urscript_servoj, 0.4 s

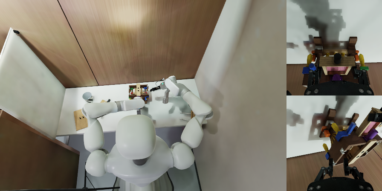R joints 109 35 -125 -65 -49 -50 -10, 591 -138 184, 29 55 -79, -36 82 44, 23. L joints -108 9 119 -89 15 -5 -60, 508 -9 130, 50 -2 -87, 3 100 0, 60. Camera -136 -29 1298, 52 -2 -85, -7 -100 -3
servoj([1.8968, 0.6041, -2.1828, -1.1329, -0.8512, -0.8730, -0.1721]) # right
rq_move(172) # right
servoj([-1.8818, 0.1557, 2.0759, -1.5502, 0.2546, -0.0942, -1.0480]) # left
rq_move(38) # left

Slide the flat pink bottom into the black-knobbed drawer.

servoj([-1.8856, 0.1402, 2.0935, -1.5173, 0.2461, -0.1100, -1.0273]) # left
rq_move(187) # left
